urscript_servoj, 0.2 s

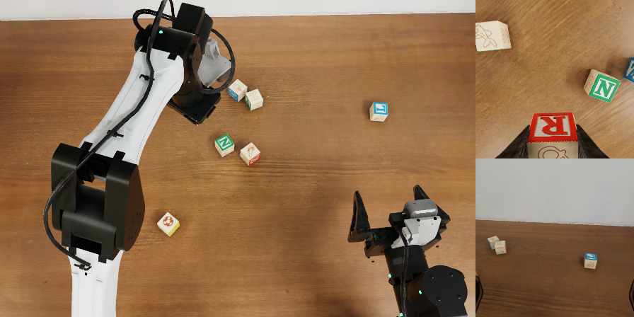R joints 4 1 1 -4 0 0, 244 -228 184, 99 7 -9, 7 -100 2, 100. L joints -19 129 116 -69 3 20, 447 89 110, 12 -12 -99, -63 -78 1, 30. Camera 18 45 888, 39 -4 -92, -3 -100 3
servoj([0.0614, 0.0125, 0.0202, -0.0690, 0.0066, -0.0054]) # right
rq_move(1) # right
servoj([-0.3329, 2.2497, 2.0309, -1.2022, 0.0597, 0.3529]) # left
rq_move(178) # left

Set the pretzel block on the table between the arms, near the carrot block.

servoj([-0.4119, 2.1003, 1.8271, -1.1179, 0.0052, 0.0540]) # left
rq_move(206) # left
